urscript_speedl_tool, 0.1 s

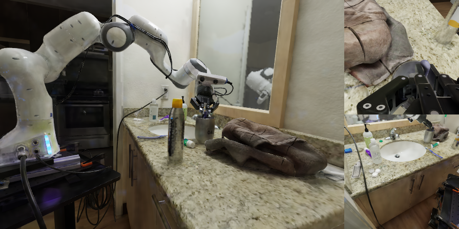R 143 93 710, -9 59 -80, -99 -14 1, 14. Camera 219, 1 14 99, 100 -4 0

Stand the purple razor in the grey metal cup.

speedl(in_tool([0.000, 0.000, 0.000, 0.00, 0.00, 0.00]), a=5)
rq_move(245)
